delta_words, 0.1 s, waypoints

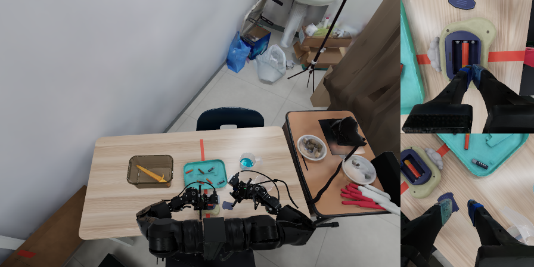R 161 1126 361, -42 85 31, 61 1 79, 21. L 29 1185 304, 34 94 1, 2 1 -100, 0. Camera 1244, 0 85 53, 100 0 0

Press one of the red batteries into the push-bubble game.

R left 21 down 13 away 22 tipaway 0 open 1 L right 2 up 28 away 8 tipaway 1 tipright 2 open 13
